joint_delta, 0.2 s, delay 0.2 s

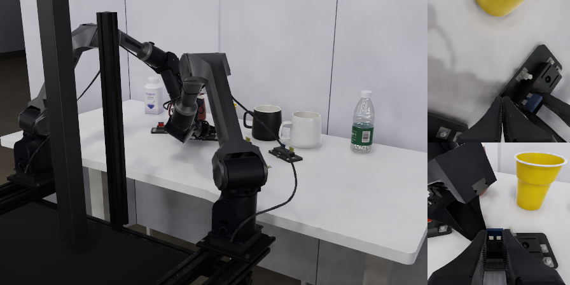R joints 53 134 -75 47 -47 -29, 417 93 31, 88 35 -31, 37 -93 0, 16. L joints -13 124 -93 -26 56 23, 435 127 19, 7 -39 -92, -41 -85 33, 0. Camera -826 -796 500, 79 53 -32, 56 -83 0

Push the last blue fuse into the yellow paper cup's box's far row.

R494500502489509509484 L500516510508499500500
